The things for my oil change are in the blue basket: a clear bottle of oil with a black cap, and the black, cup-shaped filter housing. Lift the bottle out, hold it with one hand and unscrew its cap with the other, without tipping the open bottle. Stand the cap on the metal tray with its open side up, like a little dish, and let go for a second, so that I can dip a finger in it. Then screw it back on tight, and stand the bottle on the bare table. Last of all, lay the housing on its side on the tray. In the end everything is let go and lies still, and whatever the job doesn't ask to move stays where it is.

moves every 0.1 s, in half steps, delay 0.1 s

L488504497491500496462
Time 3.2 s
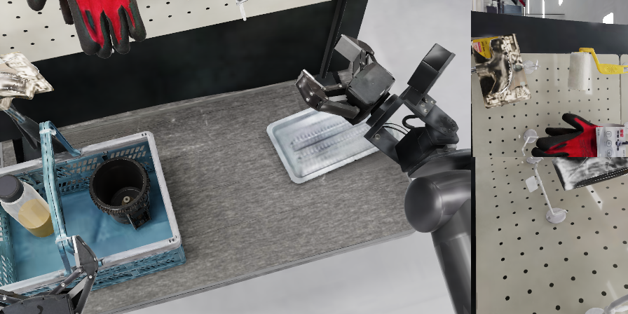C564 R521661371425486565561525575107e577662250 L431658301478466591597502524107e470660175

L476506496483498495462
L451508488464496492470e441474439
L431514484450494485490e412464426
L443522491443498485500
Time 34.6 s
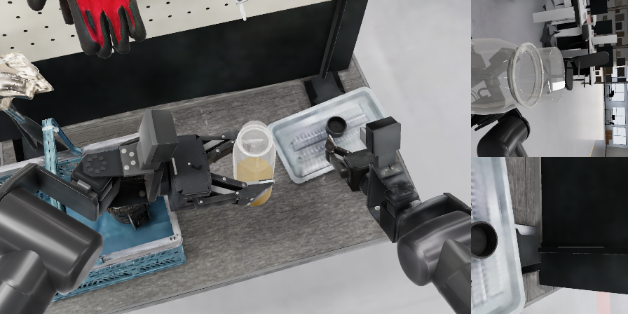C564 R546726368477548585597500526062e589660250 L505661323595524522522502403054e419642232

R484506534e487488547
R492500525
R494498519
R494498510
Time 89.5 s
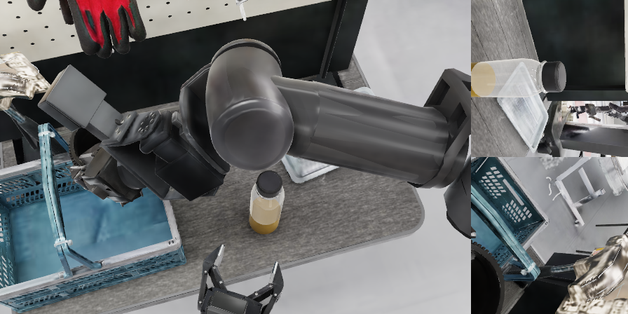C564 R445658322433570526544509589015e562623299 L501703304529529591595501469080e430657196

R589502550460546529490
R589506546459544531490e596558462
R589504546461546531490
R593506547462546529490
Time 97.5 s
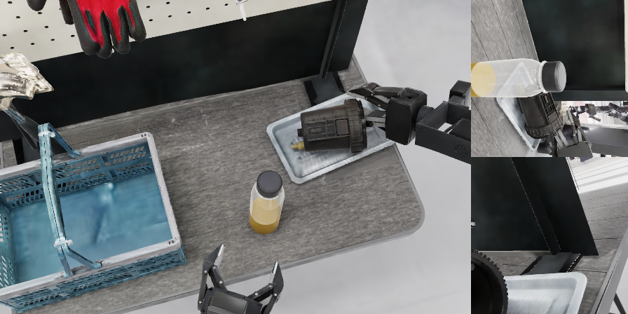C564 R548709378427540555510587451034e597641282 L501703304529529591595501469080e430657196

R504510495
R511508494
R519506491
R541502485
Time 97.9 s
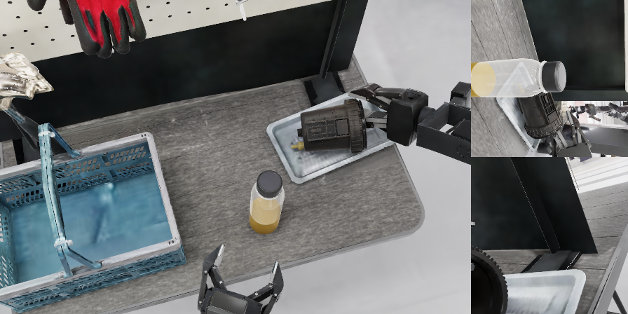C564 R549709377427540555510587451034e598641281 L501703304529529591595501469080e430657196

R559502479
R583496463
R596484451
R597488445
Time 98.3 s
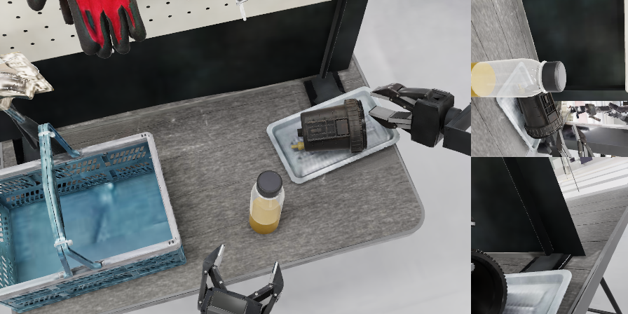C564 R559704374426539555510587452034e606641276 L501703304529529591595501469080e430657196

R585492447496500494500
R558498459
R538506471
R518510482
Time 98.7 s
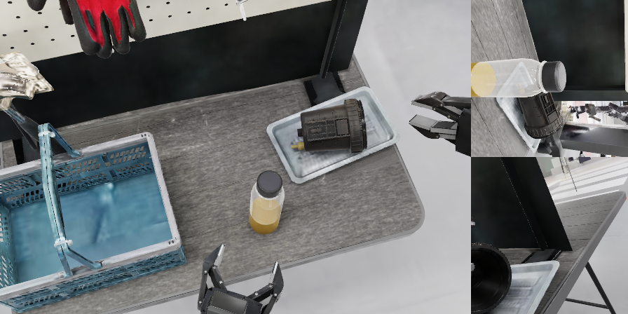C564 R573700367427540556511587451034e618639267 L501703304529529591595501469080e430657196

R511512489
R505510493
R505510493
R507510494
R507512494
R507510494
R505510493
R505510493
R507512494
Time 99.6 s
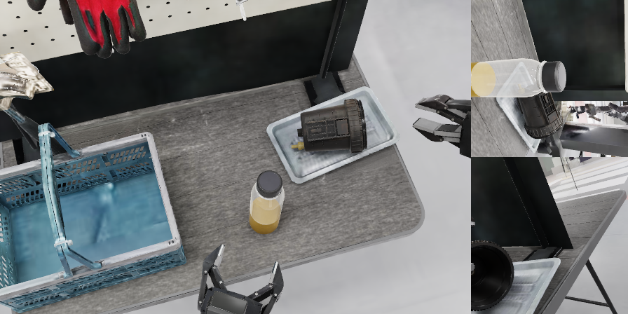C564 R574700366427540555511587451034e619639266 L501703304529529591595501469080e430657196

R507510494
R507510494
R506510496
R507510494
R504510495
R504510495
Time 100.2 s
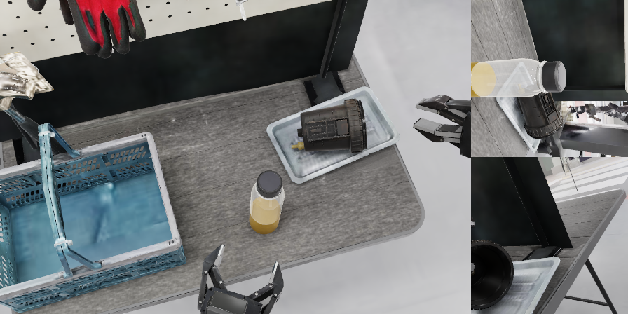C564 R574700365427540555511587451034e619639266 L501703304529529591595501469080e430657196

R507510494
R504510495
R504510495
R505510493
R505510493
R507512494
R508512497
R506510496
R504508495
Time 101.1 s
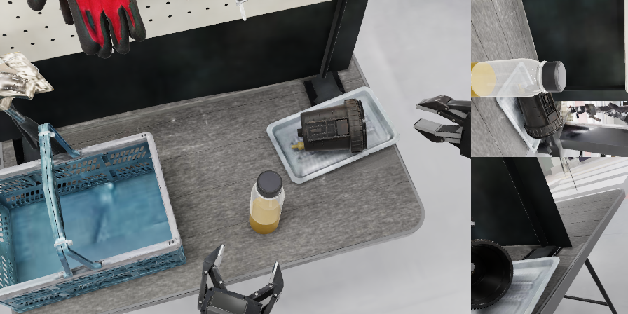C564 R574700365427541555511586451034e619639266 L501703304529529591595501469080e430657196

R504510495
R507510494
R504510495
R504510495
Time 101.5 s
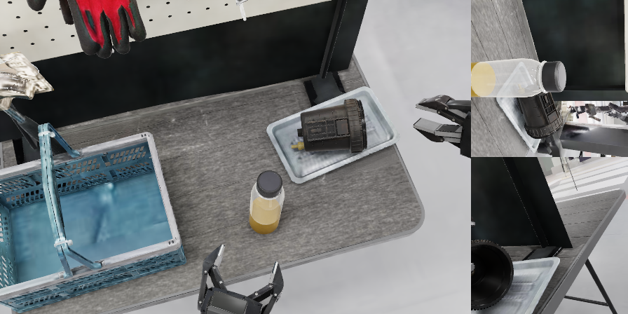C564 R574700366427540555511586451034e619639266 L501703304529529591595501469080e430657196

done
